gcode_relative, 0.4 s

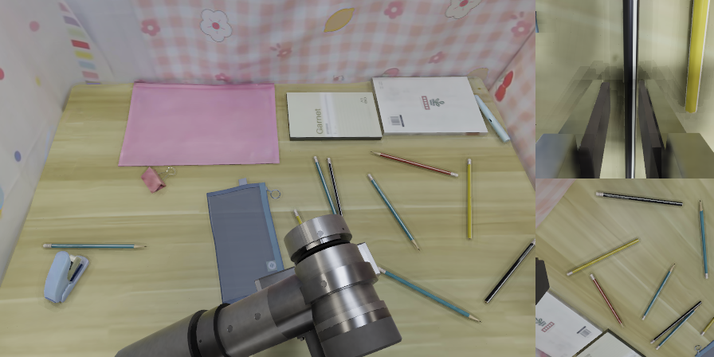R 377 -389 322, -2 -1 -100, -70 71 1, 80. L 297 -14 26, -1 -15 -99, 26 -96 14, 13. Camera 212 81 586, 49 -4 -87, -4 -100 2

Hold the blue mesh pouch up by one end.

T2 G91 G1 X0.1 Y6.2 Z43.3 A-0.1 B0.0 C-0.2 S26.3
